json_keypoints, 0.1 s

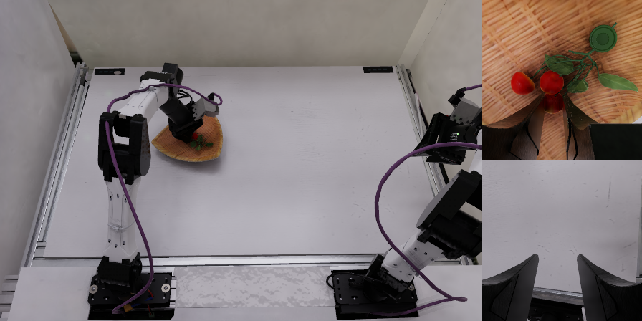R 298 -438 181, 49 23 -84, -15 -93 -35, 45. L 457 194 29, 1 -42 -91, -98 -20 8, 21. Camera -183 24 963, 51 0 -86, 0 -100 -1
{"right": {"points": [238.8, -466.6, 281.3, 303.1, -408.3, 192.2, 293.3, -468.6, 169.5]}, "left": {"points": [455.5, 244.1, 137.3, 436.5, 189.4, 30.2, 476.8, 197.6, 26.8]}}

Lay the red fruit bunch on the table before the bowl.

{"right": {"points": [238.8, -466.3, 281.2, 303.1, -407.6, 192.3, 293.2, -468.7, 169.3]}, "left": {"points": [450.7, 246.0, 123.5, 432.3, 193.4, 16.1, 462.0, 199.5, 12.4]}}
